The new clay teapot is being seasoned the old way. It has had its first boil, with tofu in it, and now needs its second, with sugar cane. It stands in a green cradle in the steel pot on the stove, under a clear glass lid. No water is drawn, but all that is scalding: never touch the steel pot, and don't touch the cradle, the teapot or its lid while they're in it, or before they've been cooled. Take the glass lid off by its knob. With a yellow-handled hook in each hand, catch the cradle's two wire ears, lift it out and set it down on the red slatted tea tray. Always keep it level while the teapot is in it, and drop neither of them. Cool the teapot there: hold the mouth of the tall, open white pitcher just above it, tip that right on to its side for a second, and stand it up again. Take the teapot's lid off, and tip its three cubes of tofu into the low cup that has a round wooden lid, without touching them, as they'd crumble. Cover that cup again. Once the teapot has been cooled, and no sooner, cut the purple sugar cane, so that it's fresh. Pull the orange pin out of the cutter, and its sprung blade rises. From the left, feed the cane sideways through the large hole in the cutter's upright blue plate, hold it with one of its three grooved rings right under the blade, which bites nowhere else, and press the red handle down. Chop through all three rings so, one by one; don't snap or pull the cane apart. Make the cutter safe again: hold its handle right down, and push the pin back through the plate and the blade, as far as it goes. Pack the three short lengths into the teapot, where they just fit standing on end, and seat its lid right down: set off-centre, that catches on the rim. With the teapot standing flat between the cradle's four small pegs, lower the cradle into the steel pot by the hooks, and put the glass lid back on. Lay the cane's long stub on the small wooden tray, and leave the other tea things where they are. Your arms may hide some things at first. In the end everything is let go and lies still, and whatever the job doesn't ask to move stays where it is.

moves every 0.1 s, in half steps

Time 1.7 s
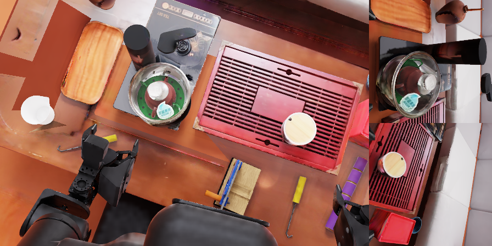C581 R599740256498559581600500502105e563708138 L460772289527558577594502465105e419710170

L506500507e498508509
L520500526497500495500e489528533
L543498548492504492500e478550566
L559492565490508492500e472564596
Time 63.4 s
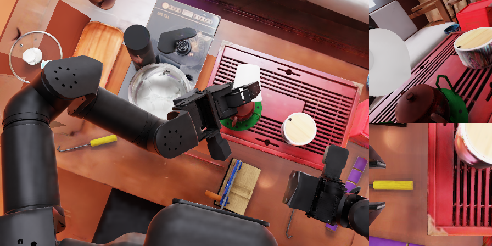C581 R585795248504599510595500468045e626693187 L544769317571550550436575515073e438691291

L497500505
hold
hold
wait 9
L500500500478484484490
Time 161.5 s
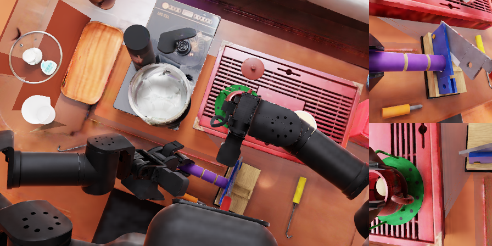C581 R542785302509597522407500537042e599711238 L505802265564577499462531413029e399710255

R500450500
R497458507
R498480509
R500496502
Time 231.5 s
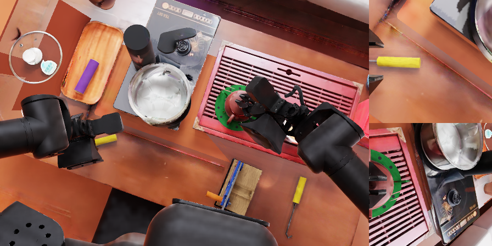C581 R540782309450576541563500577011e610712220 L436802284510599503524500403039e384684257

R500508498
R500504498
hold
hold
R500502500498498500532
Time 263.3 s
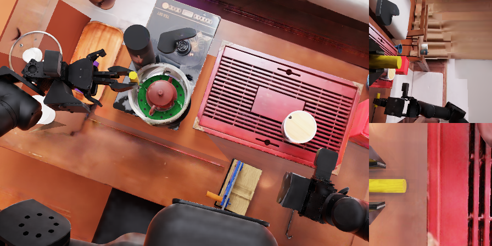C581 R585812248504599510595499468045e627690207 L474742313600501496496500400017e388695256

R500432502e518462471
R498392502e525440456
R498404509e520446461
R496452509e508474482
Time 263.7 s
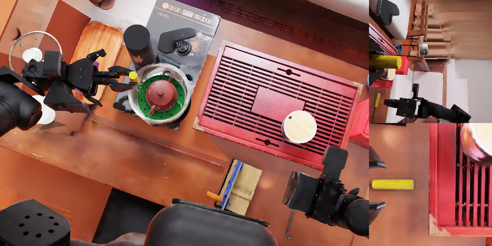C581 R585796248504600509595499468045e631682201 L474742313600501496496500400017e388695256

R497486505
hold
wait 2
L485498487498498509490
L469496472497496521490
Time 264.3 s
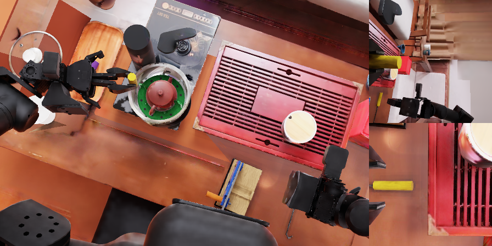C581 R585795248504599510595500468045e631682200 L472742311600506498498499400017e386691255

L466498469497496525490
L477504468497498521490
L477524468496498528490
L473540469497496533490
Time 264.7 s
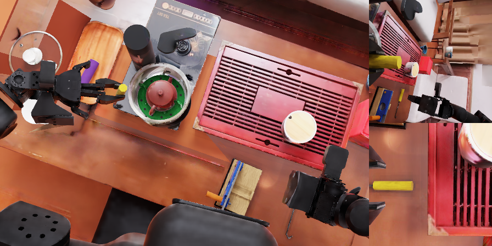C581 R585795248504599510595500468045e631682200 L465746305596527501502497400017e379680249

L475546473497496533490
L479552472495496534490
L478556474496494536490
L478558474496494536490
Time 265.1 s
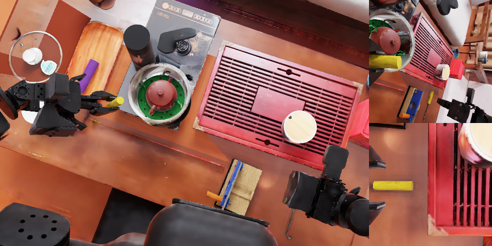C581 R585795248504599510595500468045e631682200 L459758300586551504507495400017e377673245

L480558476495496534490
L482558475495496534490
L481562478496496536490
L483562477496496536490
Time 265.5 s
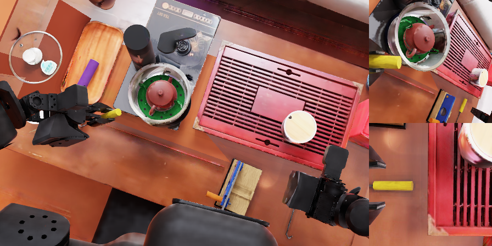C581 R585795248504599510595500468045e631682200 L454770296571570505512495401017e376672244

L483560479497496533490
L487560476497496533490
L485562477495494534490
L486562474495496534490
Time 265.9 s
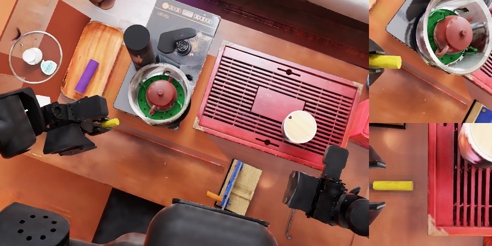C581 R585795248504599510595500468045e631682200 L449785292546588505518496402017e378676247

L483564477495496534490
L483564477495496534490
L483564477495496534490
L485558479495496532490
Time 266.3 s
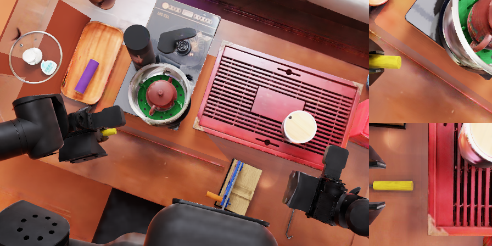C581 R585795248504599510595500468045e631682200 L445797288525597504522499402017e382684252

L493538485497496521490
L496530493498498511490
L495532495498498509490
L494534491498498509490
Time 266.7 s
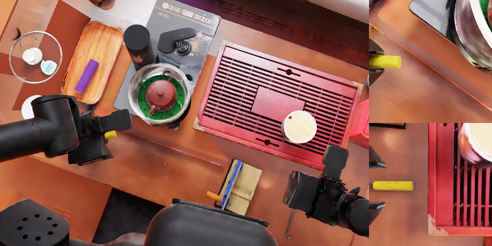C581 R585795248504599510595500468045e631682200 L443805286513599503524500403017e387691256

L496528491499500506490
L496520493
L499518494
L501516496
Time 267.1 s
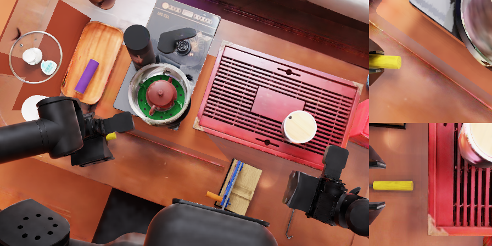C581 R585795248504599510595500468045e631682200 L442809286511599503524501403017e388694257

L501516496
L502516498
L501516496
L501514496
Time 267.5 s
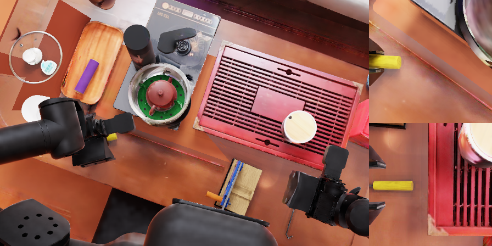C581 R585795248504599510595500468045e631682200 L442812286511599503524501403017e389695257

L499508496
L501504496
L501502496
L501502496
L501502496
L501502496
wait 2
L502502498498500500540
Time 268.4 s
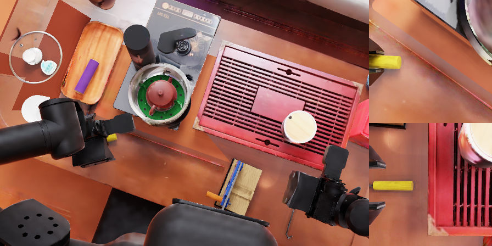C581 R585795248504599510595500468045e631682200 L442812285511599503524501403020e389696257

L502502498498500500540
L500500500500500500540
L498500500500500500529
L498500500500500500516
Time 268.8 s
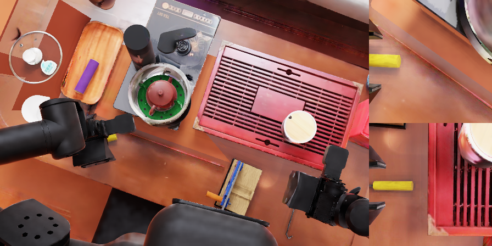C581 R585795248504599510595500468045e631682200 L443812285511599503524500403066e389696257

L500500500500500500508
hold
hold
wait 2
L500460500
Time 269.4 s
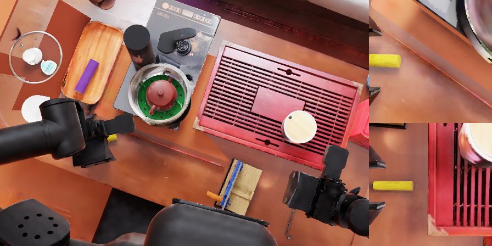C581 R585795248504599510595500468045e631682200 L442811284510599502524500403071e389695257

L500420500
L507398511
L510398508
L508438507
